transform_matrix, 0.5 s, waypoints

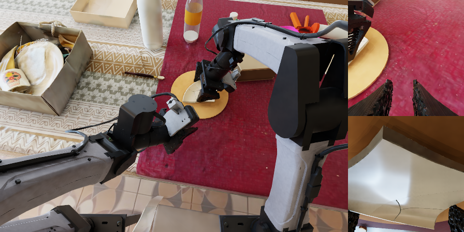R 425 -86 30, -1 38 -92, -100 -6 -1, 85. L 257 -49 90, 37 -82 -45, -91 -42 1, 22. Camera 54 3 551, 46 -1 -89, 1 -100 1
right matrix: 0.063 -0.998 -0.010 0.425 -0.921 -0.062 0.385 -0.086 -0.385 -0.015 -0.923 0.030; gripper: 0.085
left matrix: 0.196 -0.910 0.366 0.257 -0.403 -0.415 -0.815 -0.049 0.894 0.013 -0.448 0.090; gripper: 0.022

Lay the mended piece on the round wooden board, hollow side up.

right matrix: 0.055 -0.999 0.003 0.427 -0.927 -0.049 0.371 -0.089 -0.371 -0.023 -0.928 0.019; gripper: 0.075
left matrix: 0.202 -0.907 0.370 0.257 -0.407 -0.421 -0.810 -0.049 0.891 0.013 -0.455 0.089
